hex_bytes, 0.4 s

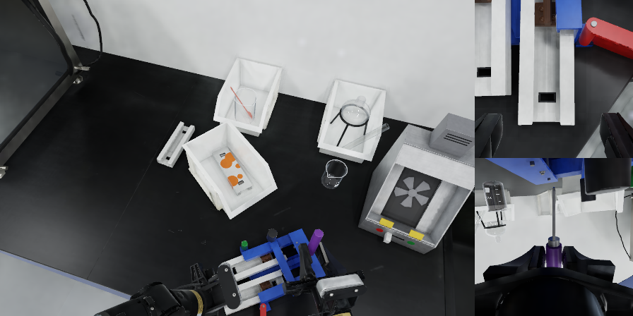R 157 651 190, -18 11 98, -98 -11 -17, 18. L -27 736 99, 44 89 15, 32 0 -95, 67. Camera 790, 0 84 54, 100 -1 0

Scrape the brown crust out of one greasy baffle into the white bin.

8D47F680E800800800FFF7D87F88B28017FE7F24F6
